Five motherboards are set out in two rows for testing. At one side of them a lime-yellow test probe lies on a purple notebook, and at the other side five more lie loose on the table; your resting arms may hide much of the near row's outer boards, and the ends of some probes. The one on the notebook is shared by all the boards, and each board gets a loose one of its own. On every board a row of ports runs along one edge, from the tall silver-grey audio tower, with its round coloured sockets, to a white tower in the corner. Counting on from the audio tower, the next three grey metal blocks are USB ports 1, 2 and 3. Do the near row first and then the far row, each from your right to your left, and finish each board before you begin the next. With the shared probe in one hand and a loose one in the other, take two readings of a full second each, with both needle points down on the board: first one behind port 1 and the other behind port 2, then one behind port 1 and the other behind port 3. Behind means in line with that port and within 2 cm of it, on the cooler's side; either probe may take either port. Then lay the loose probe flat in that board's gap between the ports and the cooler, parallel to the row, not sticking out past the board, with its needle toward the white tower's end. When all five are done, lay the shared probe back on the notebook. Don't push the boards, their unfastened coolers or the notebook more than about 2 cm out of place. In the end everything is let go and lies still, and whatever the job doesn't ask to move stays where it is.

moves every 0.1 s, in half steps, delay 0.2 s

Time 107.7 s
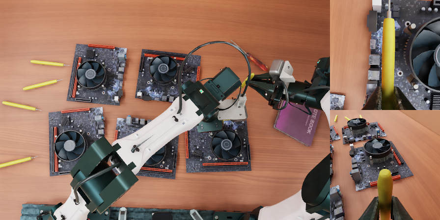C577 R554681312415538536538499592010 L535694288533594494501493400010

L504520492
L504506496
hold
hold
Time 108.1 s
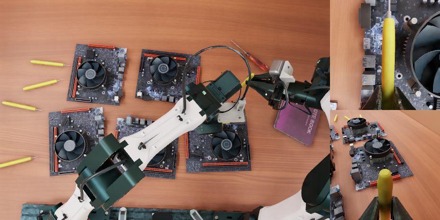C577 R555681312415538536538499592010 L535699287531595492499492400010

hold
L500504498
L500510496496500500491
L500522494494500504491
L500532492494500506491
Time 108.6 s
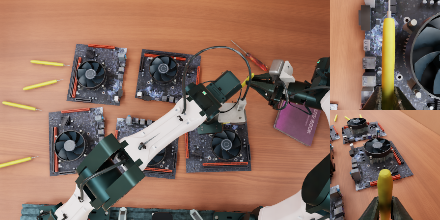C577 R555681312415538536538499592010 L536699287531595492499492400010

L502524494
L504516496
L504512498498500502491
L502516498
